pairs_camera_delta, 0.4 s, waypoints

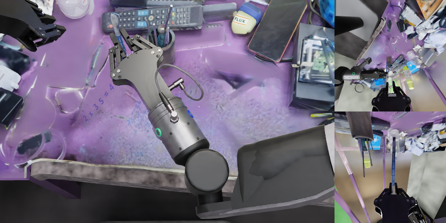R -76 -118 667, -51 -82 28, -86 48 -17, 9. L -158 -117 568, 40 -3 92, -60 -76 24, 15. Camera 851, 1 -30 -95

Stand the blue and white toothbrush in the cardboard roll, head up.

R: position x=+7 y=-14 z=-3 rotation rx=+2.2 ry=+0.8 rz=-0.2 grip=-9 | L: position x=+0 y=+0 z=+0 grip=-1
